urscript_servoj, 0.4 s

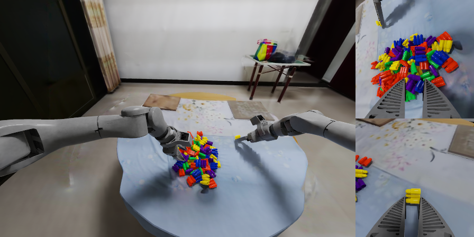R joints 5 -57 -70 -63 64 -34 21, 697 -364 32, 55 27 -79, 37 -93 -6, 34. L joints -15 47 84 -119 -7 50 -43, 527 -2 97, 30 -36 -88, -90 19 -38, 44. Base. Camera 47 25 663, 81 0 -58, 0 -100 0
servoj([0.0834, -0.9925, -1.2143, -1.1024, 1.1167, -0.5928, 0.3604]) # right
rq_move(183) # right
servoj([-0.2536, 0.8175, 1.4601, -2.0848, -0.1175, 0.8676, -0.7500]) # left
rq_move(161) # left
set_base([0.000, 0.000, 0.0000])

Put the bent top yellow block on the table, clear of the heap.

servoj([0.0847, -0.9875, -1.2199, -1.0974, 1.1061, -0.5928, 0.3658]) # right
rq_move(144) # right
servoj([-0.2524, 0.8175, 1.4584, -2.0848, -0.1158, 0.8678, -0.7516]) # left
rq_move(158) # left
set_base([0.000, 0.000, 0.0001])
